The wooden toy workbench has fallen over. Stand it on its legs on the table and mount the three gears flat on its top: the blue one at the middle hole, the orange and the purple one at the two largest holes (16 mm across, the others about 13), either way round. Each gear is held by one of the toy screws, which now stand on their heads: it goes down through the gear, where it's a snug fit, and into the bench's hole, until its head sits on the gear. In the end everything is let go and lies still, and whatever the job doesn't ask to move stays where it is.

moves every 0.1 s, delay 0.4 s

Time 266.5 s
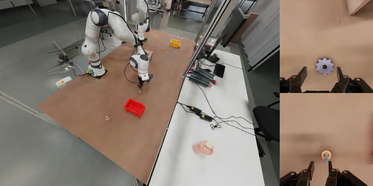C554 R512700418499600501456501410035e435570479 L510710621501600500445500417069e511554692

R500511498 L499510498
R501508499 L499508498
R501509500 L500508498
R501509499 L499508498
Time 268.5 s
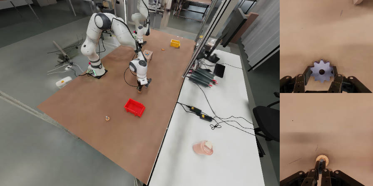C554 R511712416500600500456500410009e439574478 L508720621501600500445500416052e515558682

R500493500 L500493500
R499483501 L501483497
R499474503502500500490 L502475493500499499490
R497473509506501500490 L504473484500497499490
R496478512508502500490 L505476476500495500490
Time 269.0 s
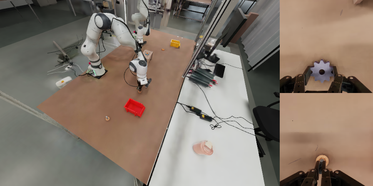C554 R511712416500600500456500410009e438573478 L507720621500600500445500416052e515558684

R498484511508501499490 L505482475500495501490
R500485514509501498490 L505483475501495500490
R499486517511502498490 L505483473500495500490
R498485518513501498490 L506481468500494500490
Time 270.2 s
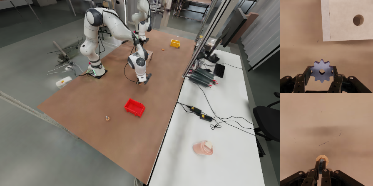C554 R510694432506593536453534419009e429566473 L513697593500600500463500407052e514556686

R498487509508501499490 L504486479500496500490
R498489512508501499490 L503489480501496500490
R500488518510501499490 L506486475500495499490
R498484519513502498490 L507481466500494499490
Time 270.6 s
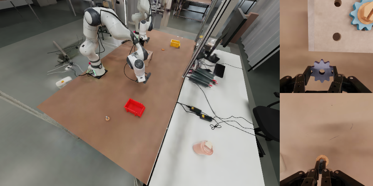C554 R510690438509587548452546425009e427565471 L515691583500600500469500405052e516558682

R498488509508501498490 L504488478501496499490
R498488512508501498490 L504493479501496500490
R498487518510501499490 L507494472500494500490
R497484519512502498490 L508492465500494499490
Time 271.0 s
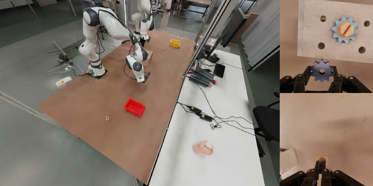C554 R509685444512579560452557434009e426565470 L517685572500600499476500403052e517561678

R498488509508501499490 L505495477501497499490
R498489512508501499490 L503498482500497499490
R499488515509501499490 L505501484500497500490
R498488514509501498490 L504502482500497499490
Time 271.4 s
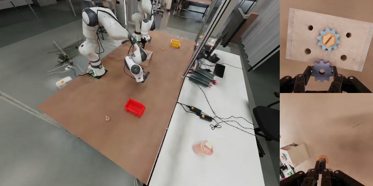C554 R509681450515570570452567443009e425565468 L519683561500600500483500401052e519566672

R497490509507501499490 L503502485
R498492507505501499490 L502499489500498499490
R499493507506501499490 L502499494
R498493507507500499490 L502501496
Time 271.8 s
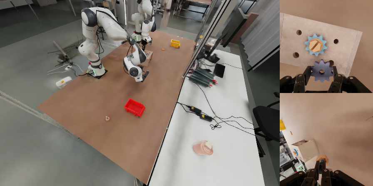C554 R509677455517561578452574453009e425565467 L521684554500600500487500401052e520571666

R498494506508500499490 L500502498
R499494506507501499490 L501501497
R499493507507501499490 L502501497
R498493505505500499490 L502501497
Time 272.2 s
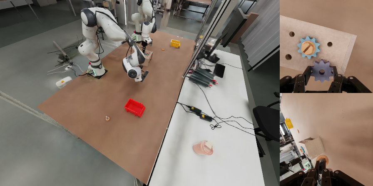C554 R509674458519553582453579460009e425565466 L521685551500600500489500401052e521574663

R499496502 L501500498
R499498500 L500498498
R499498500 L500497499
R499498500 L501498499
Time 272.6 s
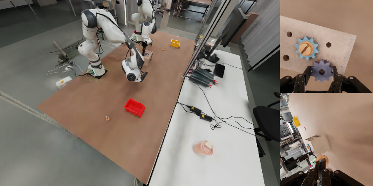C554 R509672461521545587454583468009e425566464 L521686551500600501489501401052e521574662

R499498500 L501498500
R499498500
hold
hold
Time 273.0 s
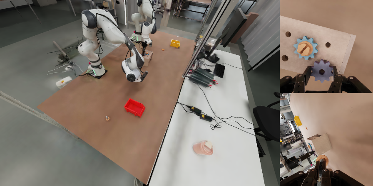C554 R509672461521545587454583469009e426566464 L521686550500600500489500401052e521575662

hold
hold
hold
hold
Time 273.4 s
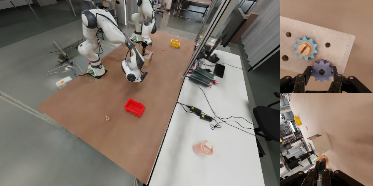C554 R508672461521545587454583469009e425566464 L521686550501600500489500401052e521575662

R499497504503501500490 L501501500
R499494508505501500490 L501502500
R500488517511502498490 L501504499
R500483523515502497490 L500506499
R499481527518503497490 L500506499
R499481526518503497490 L500506499
R500480528519503496490 L500503499
R500480528518504496490 L500502499
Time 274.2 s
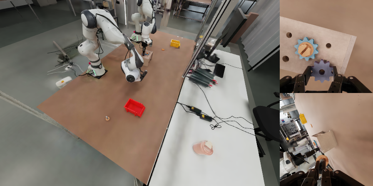C554 R508667468523531592455587482009e425566463 L522687550501600501489501401052e521575662

R500481527518504497490 L500501499500499500514
R500480527519503497490 L500502499500499500511
R500479527519503496490 L500498499500500500511
R500481527519504496490 L500493499500500500505
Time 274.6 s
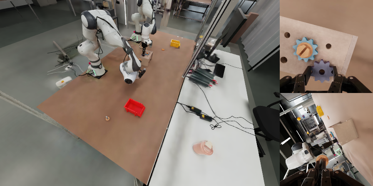C554 R507658479528504596458590508009e426567462 L522688550501600500489501401052e521575661

R499481527518504497490 L499481497498500501500
R500480527518504497490 L498473496496500502500
R501481525517503497490 L496468491492500505500
R500483524517503497490 L495469488489500507500
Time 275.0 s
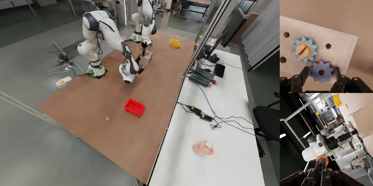C554 R506648491531476592463586535009e427568462 L522688550501600500490500401063e521574662

R501489516511503498490 L495480491491500506500
R501490514510503499490 L494479491491500505500
R500487515512502498490 L492473486488500506500
R500488516511502498490 L494474489489500506500
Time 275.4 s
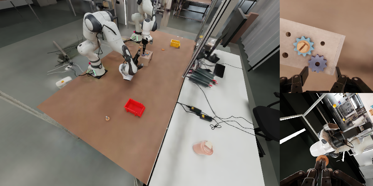C554 R505639501532452582468576557009e430570463 L521675545495599489490488401063e521571666

R501496511507502499490 L496476492490500506481
R501495505505502500490 L492474485488500507481
R501496503504501500490 L494475487489500506484
R502499503 L494476490489500506494
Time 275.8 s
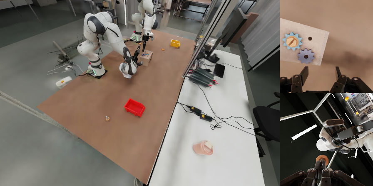C554 R505634508533439572471566569009e432571464 L519665540488596474491473404063e521567671

R502501500 L493472486487500507500
R502501499 L494476489489501506500
L495476490490501506500
L493472486488500507500
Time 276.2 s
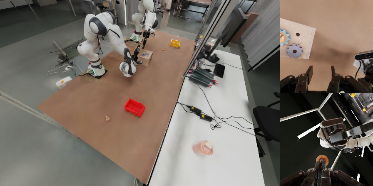C554 R505633510533436569472563572009e433572464 L517655534481589459495457410044e522564675

L493475487489500506500
L494476489490500505500
L494474488490500505500
L494475489491501505500
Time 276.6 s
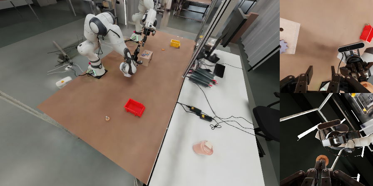C554 R505633510534436569472563572009e434572464 L514643528473578444499441419044e524563678

L495481491495501503500
L497484492497500502500
L496486494
L496489496
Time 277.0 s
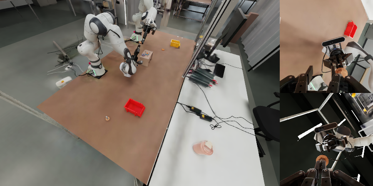C554 R505633510534436569472563573009e434573464 L512633523469568434503431428044e525562679

L498491497499501501500
L499493498
L498494498
L497493497
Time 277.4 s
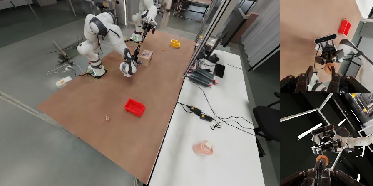C554 R505633510534436569472563573009e434573464 L511628521468565432504429430044e525562679

L497492497
L499495498
L499497499
hold
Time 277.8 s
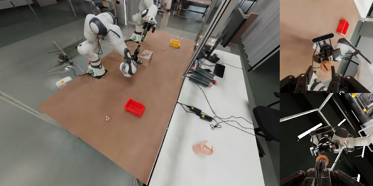C554 R505633510534436569472563573009e434573464 L511625519467564431504428431044e525563679

hold
hold
L497502498
L495505495
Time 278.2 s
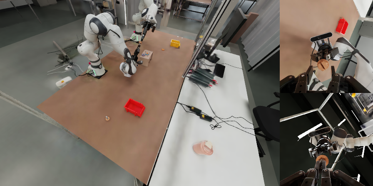C554 R505633510534436569472563573009e434573464 L510624519467565431504428431044e525563678

L494507493
L496505493
L498504494
L498503495
L498503496
L498502496
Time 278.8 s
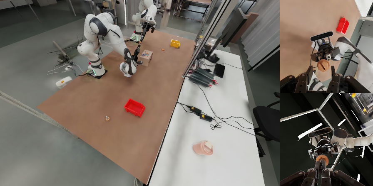C554 R505633510534436569472563573009e434573464 L508626517467565431504428430044e525564677

L499502496
L499502496
L499501498
L500500499500499500460
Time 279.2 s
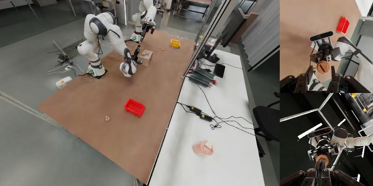C554 R505633510534436569472563573009e434573464 L507627515467565431504428430044e525565675

L500500500500499500460
L500500500500500500460
L500499500500500500469
L500499500500500500475
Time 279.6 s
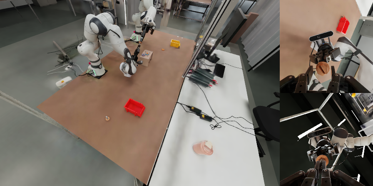C554 R505633510534436569472563573009e434573464 L507628514467565431504428430041e525566674

L500499500500500500475
R499500500500500500525 L500499500500500500475
R499500499500500500525
R498503497500500500524 L501497503
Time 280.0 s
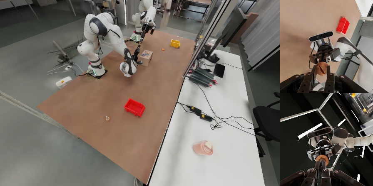C554 R505633510534436569472563572009e434573464 L507628514467565431505428430025e525566674

R497505494500500500515 L502496506
R493511488499500500506 L506498513503500499490
R491514482 L507502519505500497490
R488515474496500502500 L509513522510500495490
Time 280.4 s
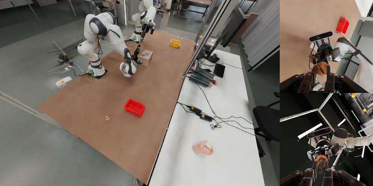C554 R505633509534436569472563573028e434573463 L507628514467565431504428430025e525565675

R487514470493500504500 L508522522513500494490
R489509477493500504500 L506520515510500495490
R489506478492500505500 L505517512509500495490
R489510477490500506500 L505520515510500495490
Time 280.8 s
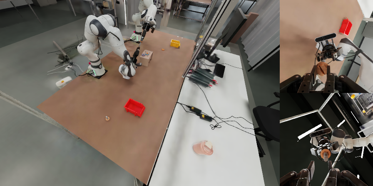C554 R502639502535438570472564571034e434574460 L510629521469571436502434425025e523563677

R487510468488500507500 L507522517512499494490
R486508466489500507500 L507521515511499494490
R487510470490499506500 L506522516512500494490
R488511472490499506500 L506522515512500494490
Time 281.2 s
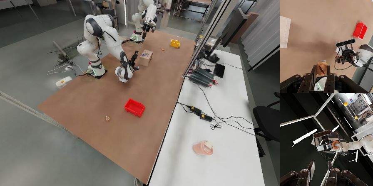C554 R498644492540450577467570563034e429572457 L513638528475583449497447415025e521562678

R492506482493500504500 L504513508507500497490
R491505482493500504500 L503512507506500497490
R490509478491500506500 L505518513509500496490
R487511467489500507500 L507524516512500494490
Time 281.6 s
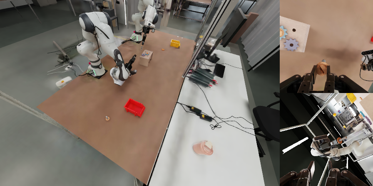C554 R493648478544466583461576552034e423568456 L516647536483592465493463407025e520563677

R491503479494500504500 L502512506506500496490
R492505484494499504500 L503512508507500496490
R492511479491500506500 L505517514510500495490
R487511466488500507500 L506524516512500494490
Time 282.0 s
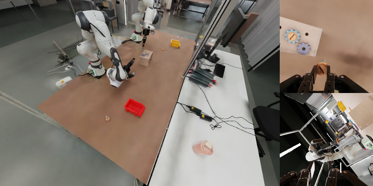C554 R489652467547480586455578543034e419566455 L518654541488596476491475403025e520564674

R490502479494500504500 L502513505506500497490
R492505484494500504500 L503510506505500498490
R491511478491500506500 L504512508506500497490
R486511465489500507500 L503519510508500496490
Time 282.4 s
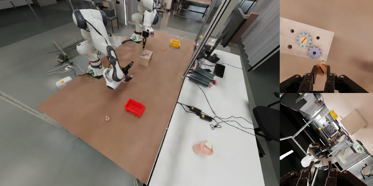C554 R486655457549494587450580534034e416565455 L520661546495599489490489401025e519566671

R491502479494500504500 L500512503504500498490
R493506484494500504500 L501506501
R493510482492500505500 L502504501
R490507475492500506500 L499509501501501500490
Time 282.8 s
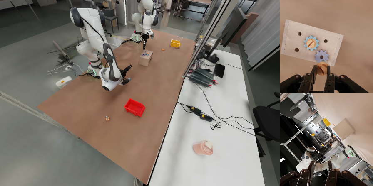C554 R482658447549508587444579524034e413563454 L521667550500600499490498400025e519568669

R491503481494500504500 L498508500
R495504490496500503500 L499504499
R496503491495500503500 L500502499
R495502491495500503500 L499503499
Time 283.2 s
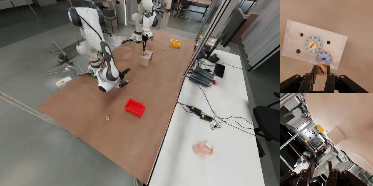C554 R479662439548519585439578517034e412563454 L522669551500600500490500400025e519570667

R496501491495500503500 L499503499
R497502494496500503500 L499503499
R497503494496500503500 L499503499
R497501494496500503500 L499503499
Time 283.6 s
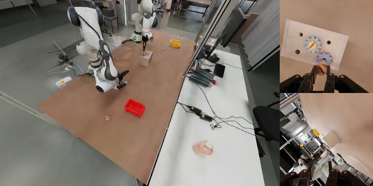C554 R477664434548527584436576512034e411562454 L522671551500600501490501400025e519570666

R496501493496500503500 L499503499
R497501495497500502500
R498500498
hold
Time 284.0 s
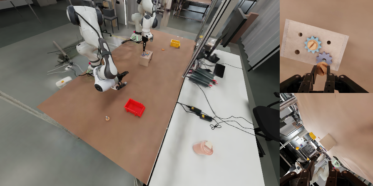C554 R476665432547533582433574508034e410561455 L521671551500600501490501401025e520570666

hold
hold
hold
hold
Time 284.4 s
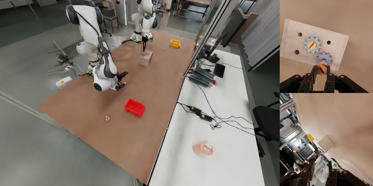C554 R475665430546536581432573506034e409561456 L521672551500600501490501401025e520570666

hold
hold
hold
L501500500500498501490
L502500500500497502490
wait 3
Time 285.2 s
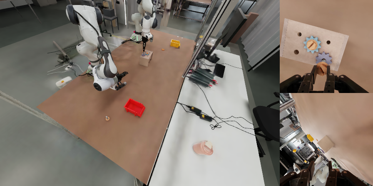C554 R475665430546536581432573506034e409561456 L521672550500600500491500400025e520571666

hold
hold
hold
hold
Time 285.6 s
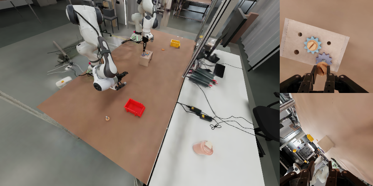C554 R475665430546536581432573506034e409561456 L522672550498600500492500400025e520571666

hold
hold
hold
hold
hold
L500500501501501500490
L500500501501503500490
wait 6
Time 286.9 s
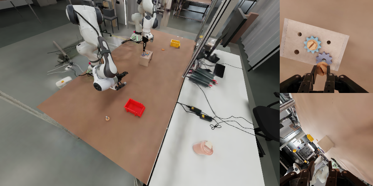C554 R475665430546536581432573506034e409561456 L522672551498600501490501400025e520571666

hold
hold
hold
hold
hold
hold
hold
L500500499
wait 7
